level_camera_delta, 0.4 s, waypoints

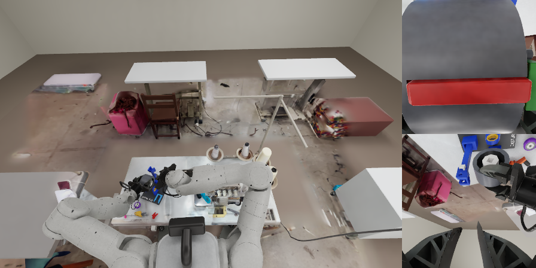R -250 838 446, -60 62 50, -55 13 -82, 23. L -379 1032 523, 30 41 86, -94 1 33, 56. Camera 1216, -2 75 66, 100 2 0

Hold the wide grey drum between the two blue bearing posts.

R500500500500500500501 L500508499499499501487
